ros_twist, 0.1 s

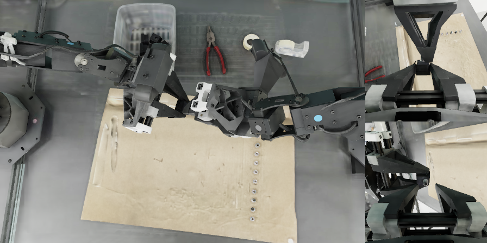R -9 -11 210, 19 74 -65, -14 -63 -76, 27. L 4 15 195, -19 -74 -65, -97 25 0, 23. Camera -168 -18 788, 24 5 -97, 4 -100 -4

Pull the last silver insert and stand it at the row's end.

right_twist: {linear: {x: -0.002, y: -0.005, z: 0.001}, angular: {x: 0.00, y: 0.00, z: 0.00}}
right_gripper: {position: 0.028}
left_twist: {linear: {x: 0.001, y: -0.001, z: 0.004}, angular: {x: 0.00, y: 0.00, z: 0.00}}
left_gripper: {position: 0.000}
